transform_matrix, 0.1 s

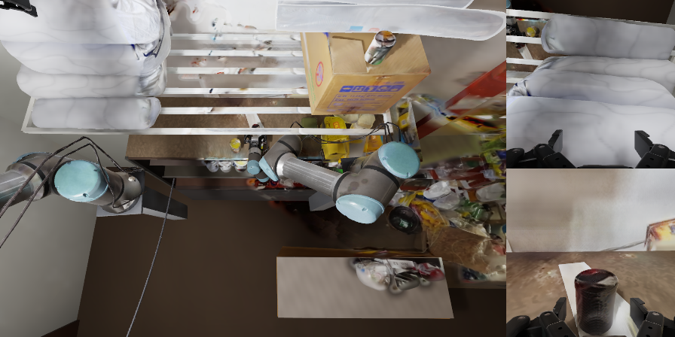R 463 -81 45, 92 -11 -38, -12 -99 1, 78. L 374 522 991, 49 0 -87, -1 100 -1, 88. Camera -190 -20 1434, 28 -2 -96, -7 -100 0
right matrix: 0.381 -0.121 0.917 0.463 -0.040 -0.993 -0.114 -0.081 0.924 0.007 -0.383 0.045; gripper: 0.078
left matrix: -0.870 -0.008 0.493 0.374 -0.010 1.000 -0.001 0.522 -0.493 -0.006 -0.870 0.991; gripper: 0.088

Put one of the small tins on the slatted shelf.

right matrix: 0.397 -0.120 0.910 0.484 -0.046 -0.993 -0.111 -0.081 0.917 0.002 -0.400 0.044; gripper: 0.077
